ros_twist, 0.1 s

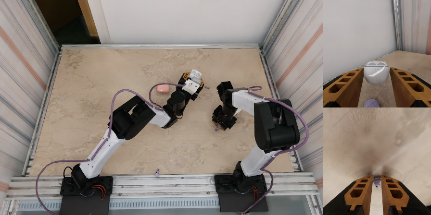R 259 -261 12, -2 3 -100, -71 -70 0, 15. L 443 -143 130, 88 -47 10, -44 -87 -22, 49. Camera -177 17 950, 49 -1 -87, -2 -100 1

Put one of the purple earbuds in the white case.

right_twist: {linear: {x: 0.017, y: -0.011, z: 0.116}, angular: {x: -0.10, y: -0.03, z: -0.07}}
right_gripper: {position: 0.011}
left_twist: {linear: {x: 0.000, y: 0.000, z: 0.000}, angular: {x: 0.00, y: 0.00, z: 0.00}}
left_gripper: {position: 0.006}
